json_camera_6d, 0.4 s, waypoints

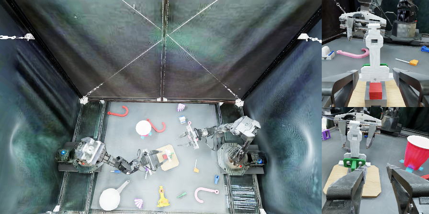R 105 223 1134, -94 33 -4, -32 -90 29, 29. L 13 304 1114, 92 -25 29, 35 85 -39, 52. Camera 1240, 1 -44 -90
{"right": {"position": [0.105, 0.223, 1.134], "rotation": [-0.056, -0.290, -0.955, -0.324, -0.900, 0.292], "gripper": 0.029}, "left": {"position": [0.013, 0.304, 1.114], "rotation": [0.146, -0.458, -0.877, 0.354, 0.852, -0.386], "gripper": 0.052}}

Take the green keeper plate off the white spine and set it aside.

{"right": {"position": [0.121, 0.254, 1.139], "rotation": [0.006, -0.406, -0.914, -0.350, -0.857, 0.378], "gripper": 0.028}, "left": {"position": [0.013, 0.300, 1.111], "rotation": [0.126, -0.455, -0.881, 0.354, 0.851, -0.389], "gripper": 0.052}}
